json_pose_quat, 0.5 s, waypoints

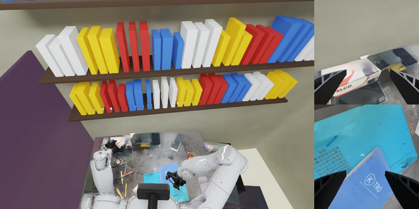R 243 -117 70, -7 35 -93, 31 90 31, 71. L 469 301 196, 79 -24 -57, -26 -96 3, 90. Camera -51 -19 1253, 67 3 -74, 5 -100 0
{"right": {"position": [0.243, -0.117, 0.070], "rotation": [0.060, -0.149, -0.972, -0.171], "gripper": 0.071}, "left": {"position": [0.469, 0.301, 0.196], "rotation": [0.077, 0.880, -0.110, 0.456], "gripper": 0.090}}

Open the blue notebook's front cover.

{"right": {"position": [0.248, -0.114, 0.030], "rotation": [0.061, -0.140, -0.974, -0.166], "gripper": 0.070}}
